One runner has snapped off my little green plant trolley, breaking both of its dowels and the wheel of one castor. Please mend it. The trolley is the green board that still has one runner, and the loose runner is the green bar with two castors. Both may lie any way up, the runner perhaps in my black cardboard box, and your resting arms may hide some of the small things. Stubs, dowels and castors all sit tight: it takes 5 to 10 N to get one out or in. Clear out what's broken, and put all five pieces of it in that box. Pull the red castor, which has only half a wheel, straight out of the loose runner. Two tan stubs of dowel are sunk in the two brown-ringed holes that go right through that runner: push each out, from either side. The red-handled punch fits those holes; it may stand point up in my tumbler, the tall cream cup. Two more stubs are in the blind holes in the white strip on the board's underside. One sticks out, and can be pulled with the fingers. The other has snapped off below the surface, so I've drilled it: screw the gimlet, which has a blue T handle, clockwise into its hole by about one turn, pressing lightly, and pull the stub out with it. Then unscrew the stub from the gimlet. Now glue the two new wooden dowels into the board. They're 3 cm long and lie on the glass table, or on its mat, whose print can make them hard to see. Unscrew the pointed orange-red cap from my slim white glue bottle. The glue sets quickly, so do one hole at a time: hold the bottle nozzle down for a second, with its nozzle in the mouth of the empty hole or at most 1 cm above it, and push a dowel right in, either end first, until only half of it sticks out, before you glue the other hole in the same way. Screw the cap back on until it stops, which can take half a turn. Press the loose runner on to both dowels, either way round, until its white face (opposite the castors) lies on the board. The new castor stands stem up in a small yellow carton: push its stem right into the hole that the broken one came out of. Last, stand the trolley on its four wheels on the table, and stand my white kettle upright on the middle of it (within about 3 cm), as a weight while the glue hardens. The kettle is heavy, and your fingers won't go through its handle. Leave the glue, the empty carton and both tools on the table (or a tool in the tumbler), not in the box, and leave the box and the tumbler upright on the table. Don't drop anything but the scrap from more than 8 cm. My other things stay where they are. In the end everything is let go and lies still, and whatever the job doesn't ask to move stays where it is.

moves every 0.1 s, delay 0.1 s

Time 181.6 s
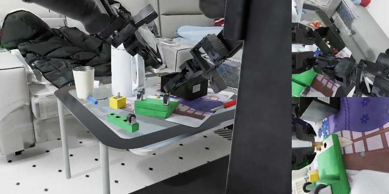C519 R523582505448571548433500426014e603492527 L513553499560558554527549417015e439478394

R499506498
R498505498
R499505499
R499505498
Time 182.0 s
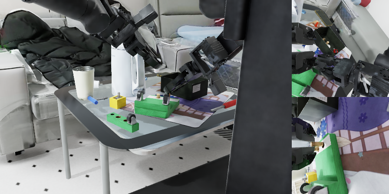C519 R522584504448571548433500426014e602493527 L513553499560558554527549417015e439478394

R499505498
R499505499
R500505499
R500505499
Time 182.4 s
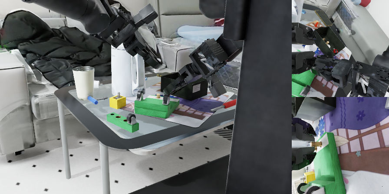C519 R522585504448571547433500426014e602494526 L513553499560558554527549417015e439478394

R500504499
R500502499
hold
hold
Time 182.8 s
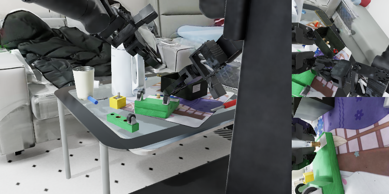C519 R522586504448571548433500426014e602494525 L513553499560558554527549417015e439478394

R500503499
R500504499
R500506499
R500506499
R500506499
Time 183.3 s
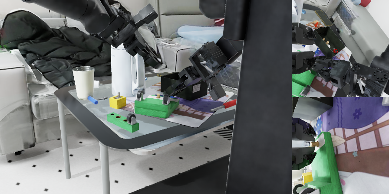C519 R522588504448571548433500426014e602495525 L513553499560558554527549417015e439478394

R500506499
R501507499
R503509499
R500500500500500500490
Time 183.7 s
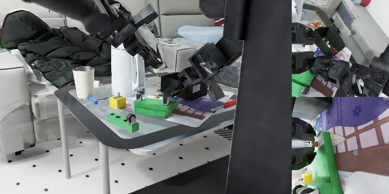C519 R521588504447570548432499427014e601496524 L513553499560558554527549417015e439478394

R500500500
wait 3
R501501500500500500516
R501501500500500500516
R501501500500500500514
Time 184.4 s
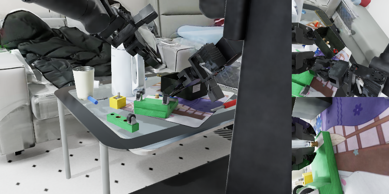C519 R521588505447570548432499427018e601496524 L513553499560558554527549417015e439478394

R500500499500500500506
hold
hold
hold
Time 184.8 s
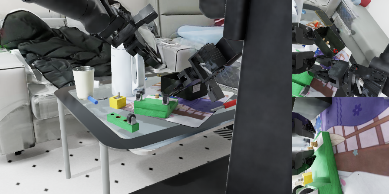C519 R521588504447570548432499427028e602495524 L513553499560558554527549417015e439478394

hold
R508483493 L489489494
R516467486 L479479487
R513467499493504500513 L472493486
R506473517488507499513 L476512488
R499476524491507500510 L481519490
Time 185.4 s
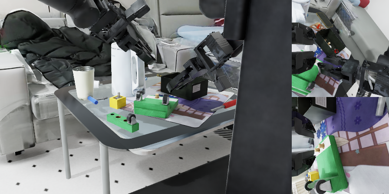C519 R527578505451575545428495431037e607489529 L505550494561558555527550418015e437472389

R495477525491507501500 L490511494
R496480528489509500500 L497503498
R494480529492508500500
R493481528491508500500e516480507
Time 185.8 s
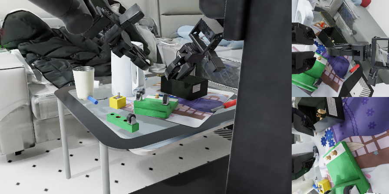C519 R526572514457581540421488440040e612480534 L503552492561558554527549417015e438472388

R496482530489509499500e517479506
R494482529493508500500
R492485530493509500500
R496490533489511498500
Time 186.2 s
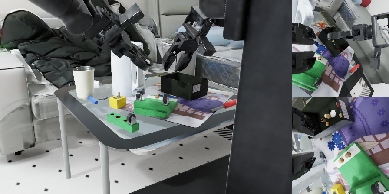C519 R525567523464587533414483452040e616473537 L503552492561558554527549417015e438472388

R495489532494509500500
R494492533495509499500
R497500532490512496500
R493495533495509499500
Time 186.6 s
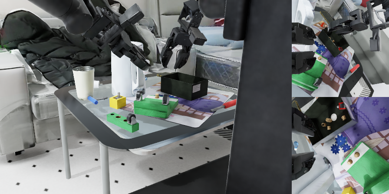C519 R525566534473593524407481468040e617468539 L503552492560558554527549417015e438472388

R493499531495509499500
R498508531491511496500
R496503532495509498500
R496506531496509498500e489505500
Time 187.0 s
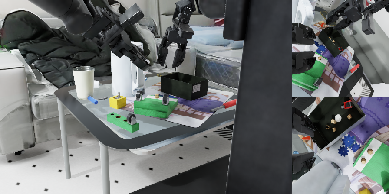C519 R524567546480596518403483483041e613467540 L503552492560558554527549417015e438472388

R497514529492511496500e482509500
R497513529494511496500
R498513531495511496500
R499516528494510495500
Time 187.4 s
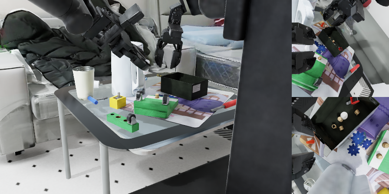C519 R522572556487599511401487498041e606469540 L503552492560558554527549417015e438472388

R500514530495510495500
R500508519497507497500
R500507515498505498500
R500508513497505498500
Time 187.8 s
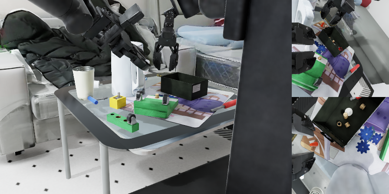C519 R522577565494600506401493510041e597471539 L503552492560558554527549417015e438472388

R500507514498505497500
R500505512498505498500
R499504509498504499500
R500504509499503498500
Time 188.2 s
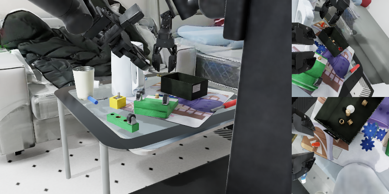C519 R521580569497600502401497517041e591473538 L503552492560558554527549417015e438472388

R500504507499503498500
R499503507499503499500
R500503508499503499500
R500502505
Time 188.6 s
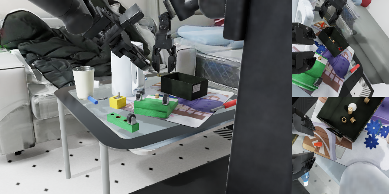C519 R521581572499600501402499520041e587474537 L503552492560558554527549417015e438472388

R500501502
hold
hold
hold
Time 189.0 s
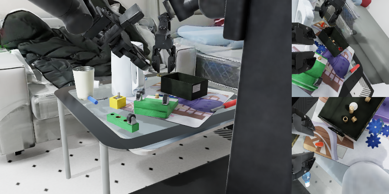C519 R521582573500600501402500521041e586475536 L503552492560558554527549417015e438472388

R500511500
R500519500
R503522500
R504518501
R503514502
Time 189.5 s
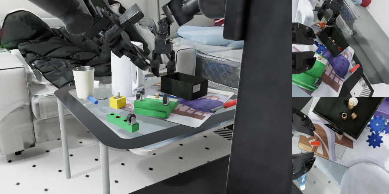C519 R521588572499600500402499521041e582478534 L503552492560558554527549417015e438472388

R502511501
R502509501
R502508501
R502507501
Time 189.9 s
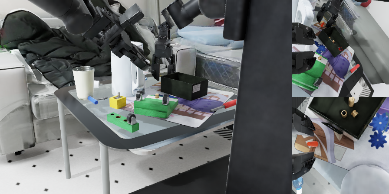C519 R521592572500600500402499521041e579480532 L503552492560558554527549417015e438472388

R502507501
R502508501
R501506501
R502503501
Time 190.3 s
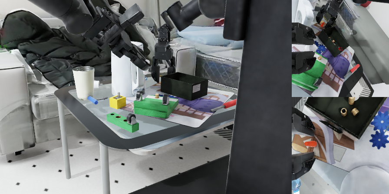C519 R521595572500600500402500521041e576482530 L503552492560558554527549417015e438472388

R501501501
R501501501500500500460
R501501501500500500460
R501501501500500500468
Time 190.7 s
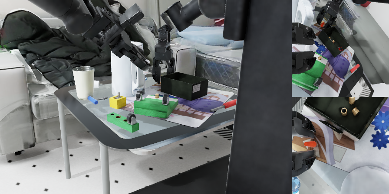C519 R521595573500600500402500521024e575482529 L503552492560558554527549417015e438472388

R500500500500500500483
R500500500500500500483
R500500500500500500483
hold
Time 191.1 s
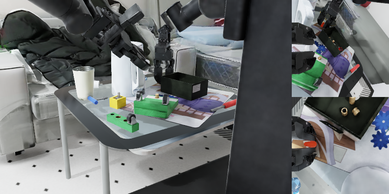C519 R521595573500600501402500521017e576481530 L503552492560558554527549417015e438472388

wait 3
R499485499499499501490 L500500500503503503490
R499470498 L500500500507507506490
R496465501500498502490 L500499500508507506490
R489465494498494507490 L499500501513512511490
R489464491497492510490 L500500501518518516490
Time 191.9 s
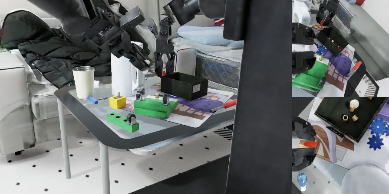C519 R522586572498600499402498518017e585476535 L503553491560558554514559421015e438472388

R491466494497493509490 L500500502518517515490
R488466492497491510490 L501499502519518516490
R487465490497490512490 L500500501522521519490
R491470495498493510490 L500499502518517515490
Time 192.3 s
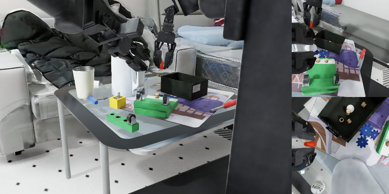C519 R518573568485599493401485507017e594470539 L502553491560558554478578441015e437472389

R490471493499492511490 L500499502518517515490
R489467490499490513490 L501499502522521519490
R493472493499493510490 L502498502518517515490
R492473489499492511490e518498499 L502497502519519516490
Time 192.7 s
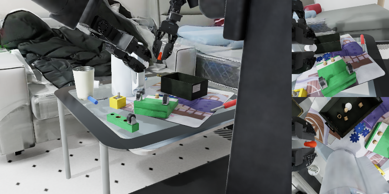C519 R515561564471595487405470496017e602466541 L502553492560559554446580473015e437471390

R492471483499489514490e522499498 L501498501525524521490
R495480489499494510490 L501499501517516514490e502503497
R497484486500494510490 L501500500516515514490e502503496
R497482477500491514490 L501499501524522520490
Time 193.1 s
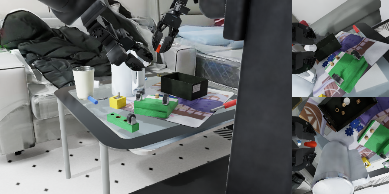C519 R512552559458589482412455486018e609465541 L502553492561558554426566512015e437471390

R500483469500489516490 L501498501528527524490
R500487465501489517490 L500500499528527524490
R504494462501491516490 L500499500526525522490
R506498462501492515490 L500501499524523521490
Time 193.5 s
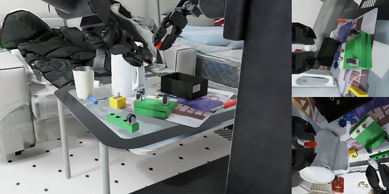C519 R513547547442577475427436473018e619465539 L502552492561558554424525559015e437471389

R504499471501494510490 L501501499517516515490
R504501472501495510490 L501504505511509505490
R504501470502494513490 L500507511509507498490
R508505468502495511490 L501508512507505497490
